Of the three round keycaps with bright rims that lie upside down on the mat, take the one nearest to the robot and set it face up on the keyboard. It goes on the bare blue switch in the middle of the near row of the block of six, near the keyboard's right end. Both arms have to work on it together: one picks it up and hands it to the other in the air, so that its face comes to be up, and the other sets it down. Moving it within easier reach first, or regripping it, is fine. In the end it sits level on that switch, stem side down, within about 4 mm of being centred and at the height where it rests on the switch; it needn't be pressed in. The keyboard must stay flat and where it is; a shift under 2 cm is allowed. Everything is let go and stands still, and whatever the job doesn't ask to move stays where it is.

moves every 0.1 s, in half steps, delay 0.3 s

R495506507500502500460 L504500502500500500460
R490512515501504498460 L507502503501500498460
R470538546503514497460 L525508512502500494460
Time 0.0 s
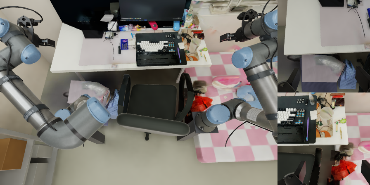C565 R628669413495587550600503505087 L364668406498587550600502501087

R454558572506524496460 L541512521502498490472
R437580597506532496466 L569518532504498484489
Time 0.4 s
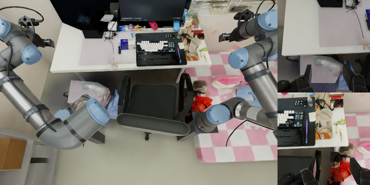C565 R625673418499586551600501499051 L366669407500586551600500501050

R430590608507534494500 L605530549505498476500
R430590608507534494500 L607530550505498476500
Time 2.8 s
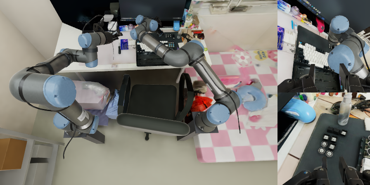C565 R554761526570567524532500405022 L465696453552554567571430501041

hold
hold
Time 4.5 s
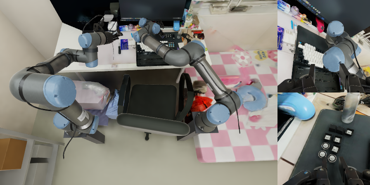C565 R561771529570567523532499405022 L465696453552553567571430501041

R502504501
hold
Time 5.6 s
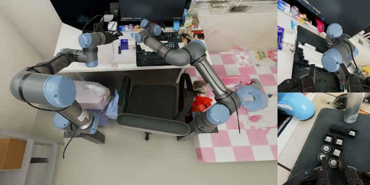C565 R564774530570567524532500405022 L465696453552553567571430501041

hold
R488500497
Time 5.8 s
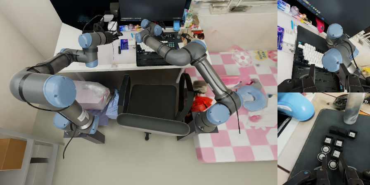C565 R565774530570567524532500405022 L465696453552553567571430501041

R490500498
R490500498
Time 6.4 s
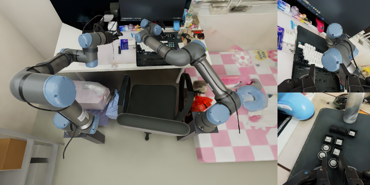C565 R564774530570567523532499405022 L465696453552553567571430501041

R504496500
R506496500
R504496500
R504496500
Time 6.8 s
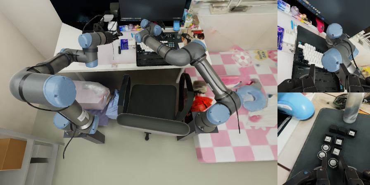C565 R564774530570567524532500405022 L465696453552553567571430501041

R502496501
R502496501
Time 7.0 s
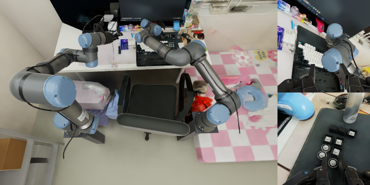C565 R564774530570567523532499405022 L465696453552553567571430501041

R502496501
R502496501
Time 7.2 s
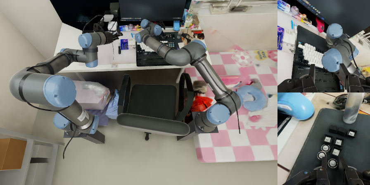C565 R564774530570567523532499405022 L465696453552553567571430501041

R502496501
hold
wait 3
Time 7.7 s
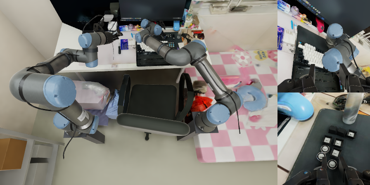C565 R564774530570567523532499405022 L465696453552553567571430501041

hold
R502500501
R504502502
R504502502
R503502503
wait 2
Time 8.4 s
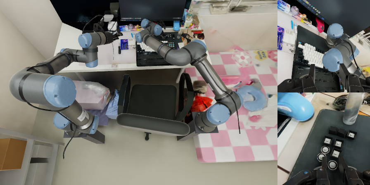C565 R565774530570567523532499405022 L465696453552553567571430501041

R501506498
R501506498
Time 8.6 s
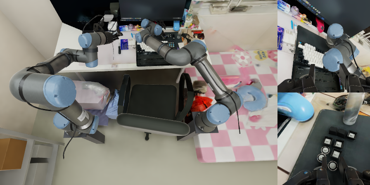C565 R565774530570567523532499405022 L465696453552553567571430501041

R501504498
hold
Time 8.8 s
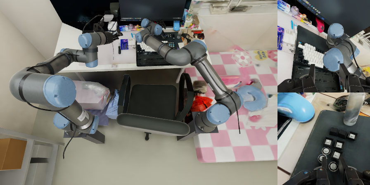C565 R565773530570567524532500405022 L465696453552553567571430501041

hold
R500504500
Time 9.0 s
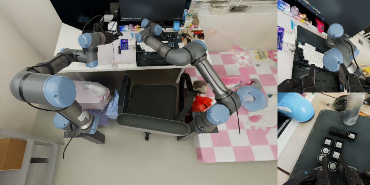C565 R565774530570567523532500405022 L465696453552553567571430501041

R500504500
hold
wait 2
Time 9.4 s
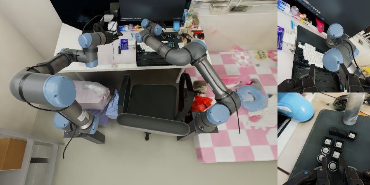C565 R565774530570567523532499405022 L465696453552553567571430501041

hold
R500502500500500500478
R500502500500500500478
R500502500500500500479
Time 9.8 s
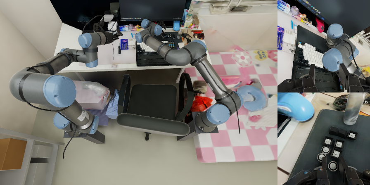C565 R565774530570567523532499405022 L465696453552553567571430501041

R500502500500500500485
R500502500500500500485
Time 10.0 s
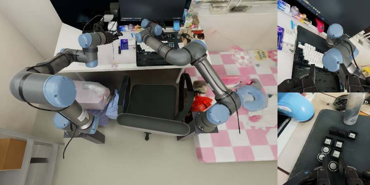C565 R565774530570567524532500405018 L465696453552553567571430501041

R500502500500500500485
R494460493502500505490 L506502502
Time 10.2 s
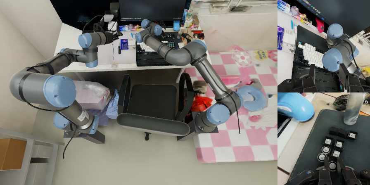C565 R565774530570567524532500405015 L465696453552553567571430501041

R487418488504500512490 L509504506501498498500
R483378467502502533490 L533510515503498493500
R479368450499504549490 L553514524503498486500
R487394441496506563490 L592526540506496479500
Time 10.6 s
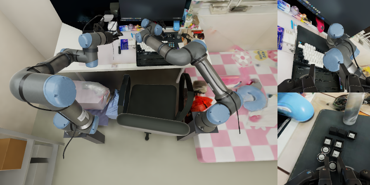C565 R565771530569568524532501405015 L466696454552553567571430501041

R492424445495506565490 L612532550506494474500
R497448449493504566490 L632540558508494471500
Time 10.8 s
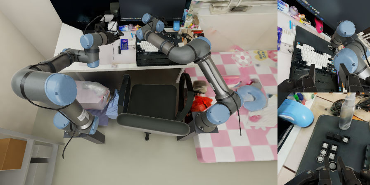C565 R563761526561576523531504405015 L469697455553551568569428501041

R497446449493504566490 L634540559508494469500
R496446451492506568490 L637542560510494470500
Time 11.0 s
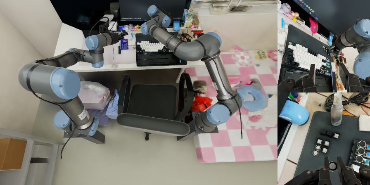C565 R561752521545587521528509404015 L477699459555546569564423500041

R496444451492506568490 L637542560508494469500
R494444450492506568490 L639542561508494469500
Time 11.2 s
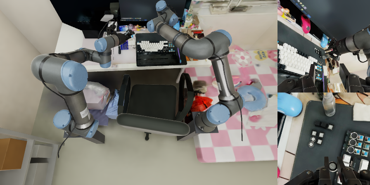C565 R561748516526595518524512404015 L489703464558539571556417499041

R496442451493506566490 L639542561508494469500
R496444451492506568490 L636542559510494470500
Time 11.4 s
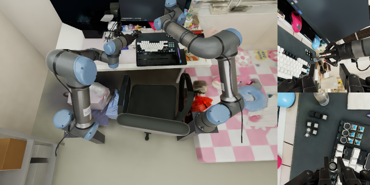C565 R560743511505599515519514403015 L502706470560531574548412498041

R496442451494506569490 L630542557509494471500
R496444451494508569490 L613538550507494473500
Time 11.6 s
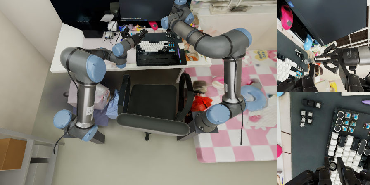C565 R560739507484598512515514402015 L515710476561522576539408496041

R496442451493508566490 L599532543505496476500
R498450458493506555490 L570522530505496483500
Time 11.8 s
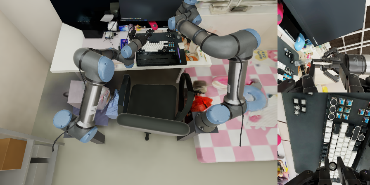C565 R559734502463592510509514401015 L528714481562514577530405494041

R497456464494504547490 L552518521505498489500
R500472478497504529490 L527510513
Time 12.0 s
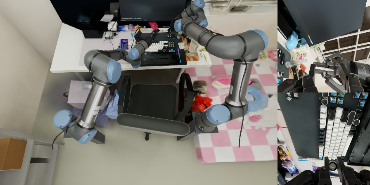C565 R558730498444582509504514401015 L538717486561507579521403492041

R501482487500502517490 L515506506
R502494496 L504502502
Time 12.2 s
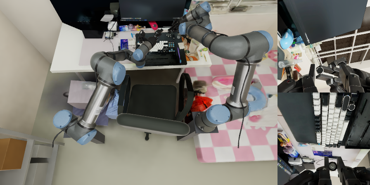C565 R558726495432573508501512401015 L544719488561503579517402491041

R501494498
hold
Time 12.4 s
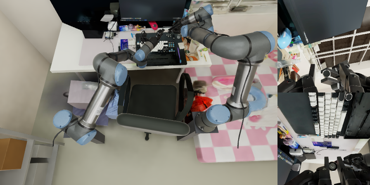C565 R558723492424564508498510401015 L547720490560501580515402490041

hold
hold
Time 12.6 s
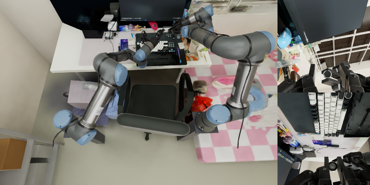C565 R558723492423563508498510401015 L547720490560501580515402490041

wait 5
L504502502
L507504503
L521506506
L529504509
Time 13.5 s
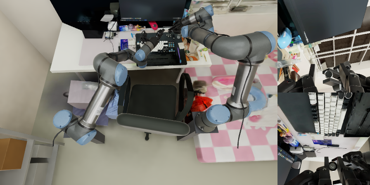C565 R558723492423563508498510401015 L547720490560501580515402490041

L537502511
L536500512
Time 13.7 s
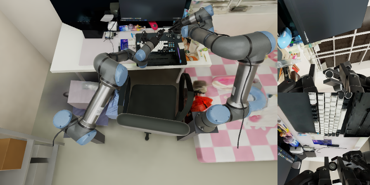C565 R558723492423563508498510401015 L548720490560501580515402490041

L532498511
L525496508
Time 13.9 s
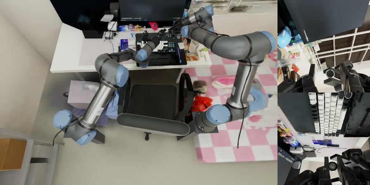C565 R558723492423563508498510401015 L551721491560501580515402490041

L514496503
L508496501
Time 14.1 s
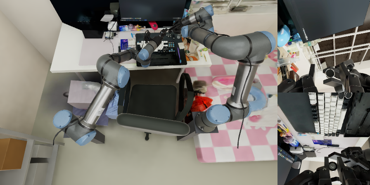C565 R558723492423563508498510401015 L554721492560501580515402490041

hold
hold
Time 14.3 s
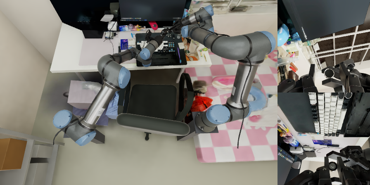C565 R558723492423563508498510401015 L556720493560501580515402490041

hold
hold
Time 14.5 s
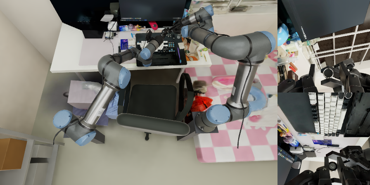C565 R558723492423563508498510401015 L557720493560501580515402490041

L500500500500500500460
L500500500500500500460
L500500500500500500461
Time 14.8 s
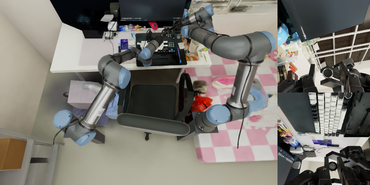C565 R558723492423563508498510401015 L557720493560501580515402490041

L500500500500500500478
L500500500500500500485
